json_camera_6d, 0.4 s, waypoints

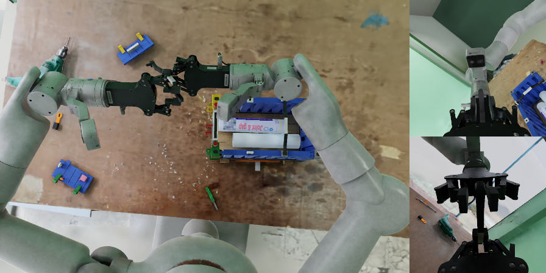R -80 -134 721, -100 -3 4, -1 -75 -66, 8. L -63 -83 665, 100 3 -5, 1 75 66, 21. Camera 1150, 0 -12 -99
{"right": {"position": [-0.080, -0.134, 0.721], "rotation": [-0.050, 0.660, -0.749, -0.006, -0.750, -0.661], "gripper": 0.008}, "left": {"position": [-0.063, -0.083, 0.665], "rotation": [-0.056, 0.657, -0.752, 0.008, 0.753, 0.658], "gripper": 0.021}}

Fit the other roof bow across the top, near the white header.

{"right": {"position": [-0.080, -0.134, 0.721], "rotation": [-0.052, 0.660, -0.749, -0.007, -0.751, -0.661], "gripper": 0.000}, "left": {"position": [-0.112, -0.085, 0.667], "rotation": [-0.057, 0.658, -0.751, 0.011, 0.752, 0.659], "gripper": 0.022}}
